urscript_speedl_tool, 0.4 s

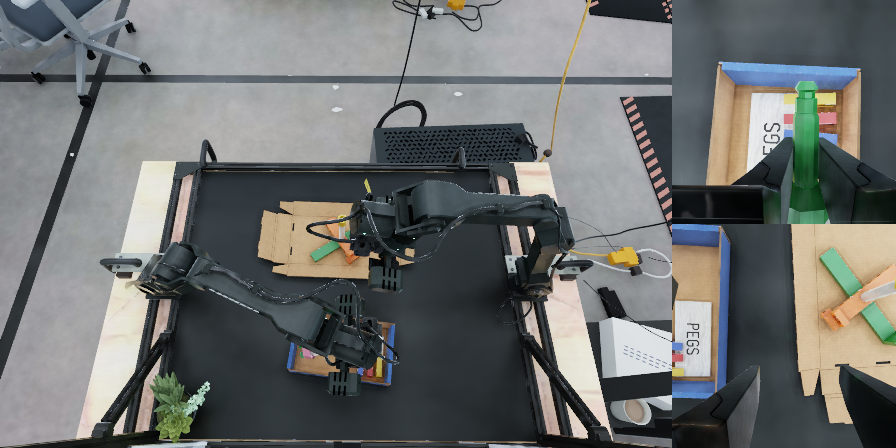R 78 785 292, -29 96 2, 9 0 100, 42. L 50 885 117, 45 89 -3, -8 1 -100, 12. Camera 1025, 0 91 42, 100 0 0

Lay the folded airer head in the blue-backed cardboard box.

speedl(in_tool([0.019, 0.044, 0.025, -0.01, 0.00, 0.06]), a=5) # right
rq_move(115) # right
speedl(in_tool([-0.030, 0.017, 0.044, -0.01, -0.29, 0.00]), a=5) # left
rq_move(255) # left
